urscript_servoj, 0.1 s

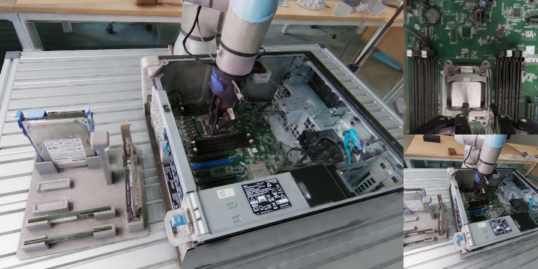R joints 60 -97 143 -139 -92 60, 350 -51 52, 0 0 -100, 100 0 0, 29. Camera 724 -273 496, -59 30 -75, 29 95 15
servoj([1.0530, -1.6864, 2.4871, -2.4283, -1.6000, 1.0514])
rq_move(170)

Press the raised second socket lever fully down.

servoj([1.0542, -1.6883, 2.4865, -2.4223, -1.5988, 1.0526])
rq_move(172)
